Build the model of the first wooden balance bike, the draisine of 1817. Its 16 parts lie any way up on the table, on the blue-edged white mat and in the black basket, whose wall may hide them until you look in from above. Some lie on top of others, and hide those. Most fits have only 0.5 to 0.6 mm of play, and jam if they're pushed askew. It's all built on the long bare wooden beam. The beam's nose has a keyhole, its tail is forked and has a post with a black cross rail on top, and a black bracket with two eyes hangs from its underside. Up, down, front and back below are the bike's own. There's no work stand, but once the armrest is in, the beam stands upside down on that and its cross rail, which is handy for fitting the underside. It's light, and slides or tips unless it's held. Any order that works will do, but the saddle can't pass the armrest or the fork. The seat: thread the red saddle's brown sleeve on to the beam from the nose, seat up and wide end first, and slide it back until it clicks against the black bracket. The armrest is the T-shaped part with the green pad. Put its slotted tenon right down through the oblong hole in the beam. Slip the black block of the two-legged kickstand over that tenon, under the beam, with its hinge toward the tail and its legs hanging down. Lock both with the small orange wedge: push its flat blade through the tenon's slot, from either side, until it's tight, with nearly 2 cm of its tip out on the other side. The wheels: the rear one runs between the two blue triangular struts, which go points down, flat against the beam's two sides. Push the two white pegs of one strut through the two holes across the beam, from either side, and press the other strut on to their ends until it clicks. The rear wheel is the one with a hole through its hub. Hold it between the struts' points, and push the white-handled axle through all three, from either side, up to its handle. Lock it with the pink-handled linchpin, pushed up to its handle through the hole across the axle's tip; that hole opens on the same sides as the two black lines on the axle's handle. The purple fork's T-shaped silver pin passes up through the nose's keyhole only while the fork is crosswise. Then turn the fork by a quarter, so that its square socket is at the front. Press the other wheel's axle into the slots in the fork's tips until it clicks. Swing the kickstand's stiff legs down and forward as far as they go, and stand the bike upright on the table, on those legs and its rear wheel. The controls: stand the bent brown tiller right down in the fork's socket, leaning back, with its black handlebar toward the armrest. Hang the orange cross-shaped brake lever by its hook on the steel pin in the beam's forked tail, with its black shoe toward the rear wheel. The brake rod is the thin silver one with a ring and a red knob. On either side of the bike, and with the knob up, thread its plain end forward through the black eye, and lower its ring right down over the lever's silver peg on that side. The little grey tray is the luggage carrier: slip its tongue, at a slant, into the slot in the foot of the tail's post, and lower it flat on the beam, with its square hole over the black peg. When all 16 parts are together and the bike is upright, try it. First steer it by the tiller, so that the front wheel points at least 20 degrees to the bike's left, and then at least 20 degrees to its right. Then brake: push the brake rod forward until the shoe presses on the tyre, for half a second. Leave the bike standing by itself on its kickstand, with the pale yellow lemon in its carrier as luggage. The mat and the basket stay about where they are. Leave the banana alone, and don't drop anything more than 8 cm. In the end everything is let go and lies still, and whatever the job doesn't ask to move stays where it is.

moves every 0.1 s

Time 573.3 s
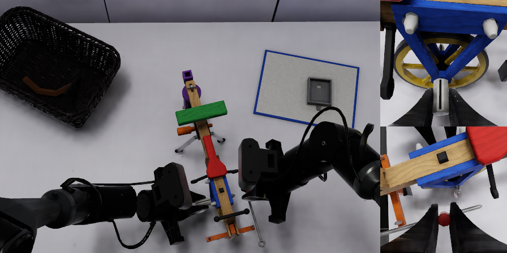C566 R524706311449586491505513599010 L505723309580556519525496403013

R490503498
R492500498
R493499498
R494498497
